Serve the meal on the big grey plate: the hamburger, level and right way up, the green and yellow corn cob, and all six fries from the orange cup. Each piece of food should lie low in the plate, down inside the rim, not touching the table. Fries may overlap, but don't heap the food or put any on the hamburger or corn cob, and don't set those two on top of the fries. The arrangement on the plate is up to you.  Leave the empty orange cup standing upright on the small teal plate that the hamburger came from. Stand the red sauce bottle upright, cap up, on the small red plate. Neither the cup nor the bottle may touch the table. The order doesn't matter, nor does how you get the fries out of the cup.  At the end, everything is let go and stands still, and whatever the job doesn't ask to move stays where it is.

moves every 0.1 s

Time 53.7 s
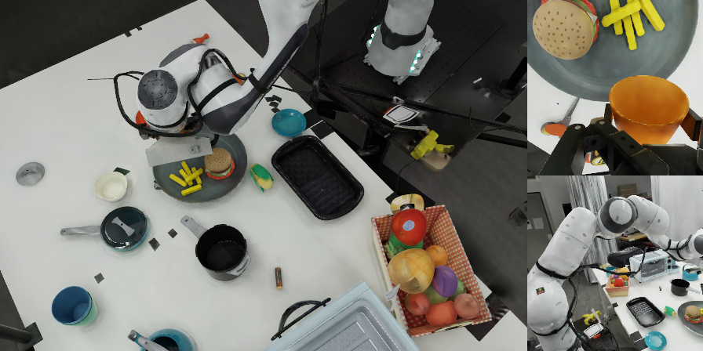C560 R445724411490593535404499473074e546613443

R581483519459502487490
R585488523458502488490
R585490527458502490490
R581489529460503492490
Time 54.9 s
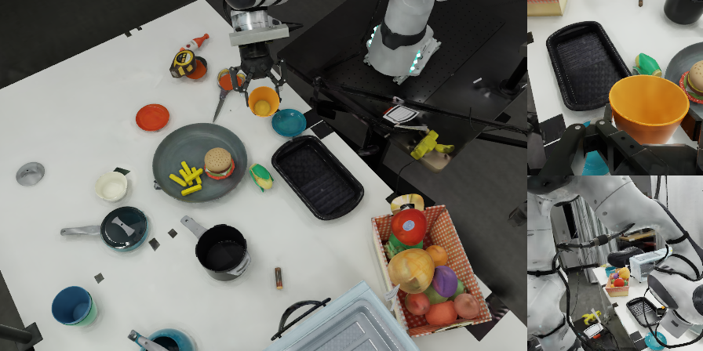C560 R501722430516566427402503481074e562584482

R555506526464508498490
R545518521468507498490
R537531518471507498490
R522540512480506499490
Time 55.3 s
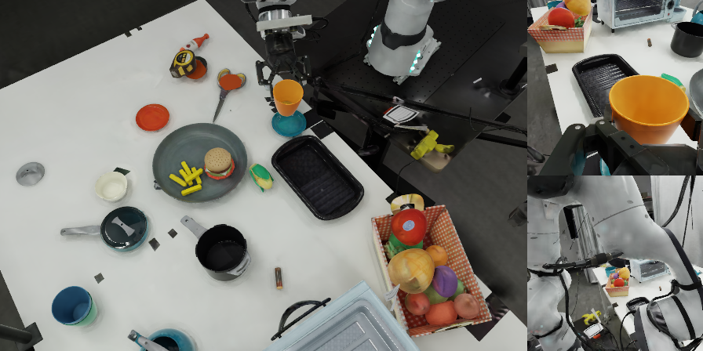C560 R516725437514538409401501485074e552589486

R511546507488505499490
R501540502494503500490
R496531499498502501490
R495521499
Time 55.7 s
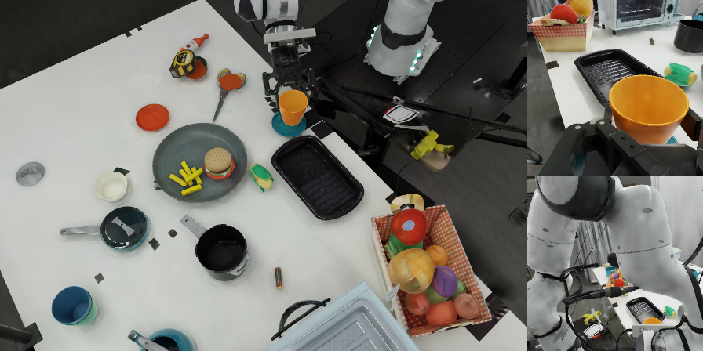C560 R519736438513531406401501487074e538599486

R495515499
R496510500
R497508500500503501490
R498506500500503501490
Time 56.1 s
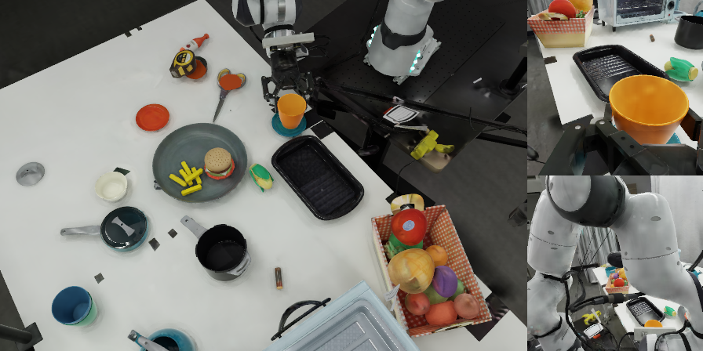C560 R518739438513531406401501486074e535602486

R498504500500503501490
R498503500500503501490
R498502500500503501490
R498501501500503500490
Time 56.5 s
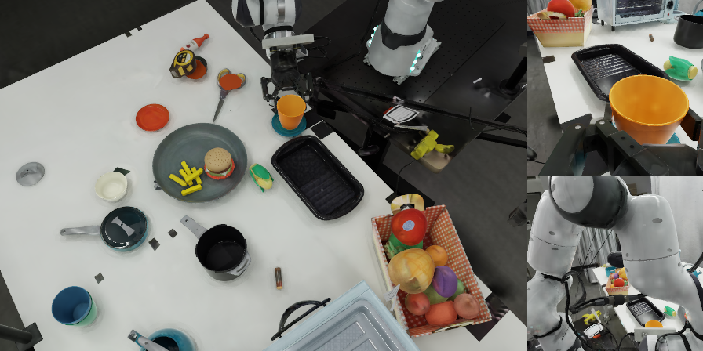C560 R518740438513531406401500487074e534603486

hold
hold
hold
hold
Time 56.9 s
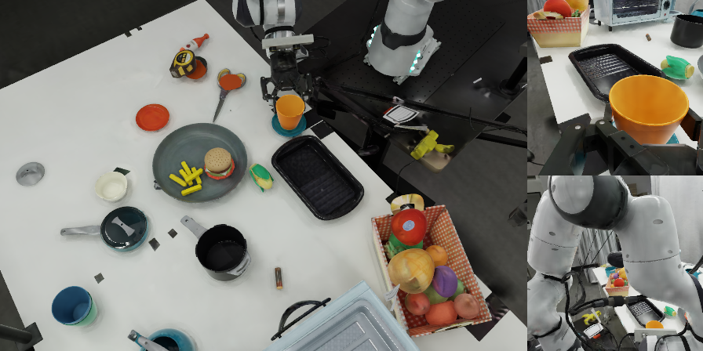C560 R517740438511531405401501488074e534603486

R502500500
R502500500
R502500500
hold
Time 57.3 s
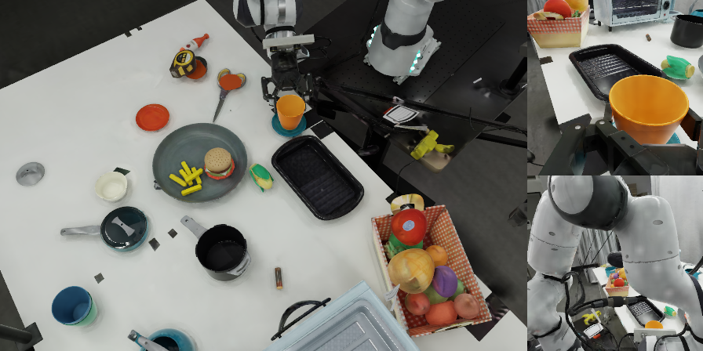C560 R518740438511530405401501489074e534603486

hold
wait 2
R500500500500500501514
R500500500500500501514
R500500500500500500514
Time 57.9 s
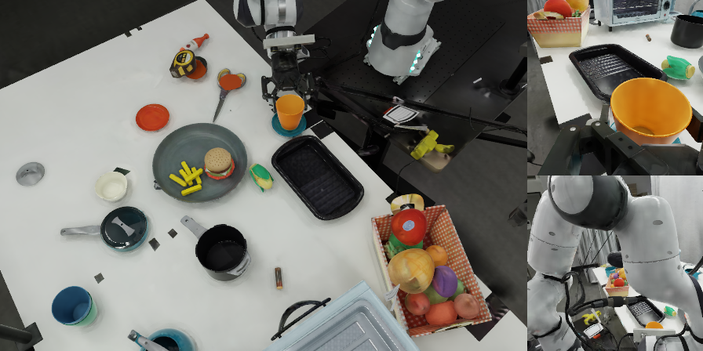C560 R518740438511530405401500489084e534603487

R500500500500500500508
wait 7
R499495510
R498491519
R496482538
